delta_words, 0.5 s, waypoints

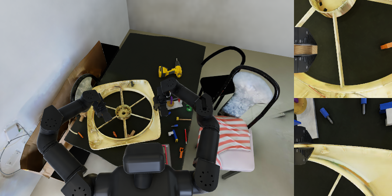R 60 1100 662, -4 98 18, -99 -1 -13, 7. L -347 1102 614, -13 97 23, -85 1 -53, 18. Camera 1185, -1 82 57, 100 2 0

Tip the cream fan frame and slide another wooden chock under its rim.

R right 4 down 13 near 2 tipaway 1 tipleft 3 close 7 L right 3 down 30 away 3 tipaway 0 close 18
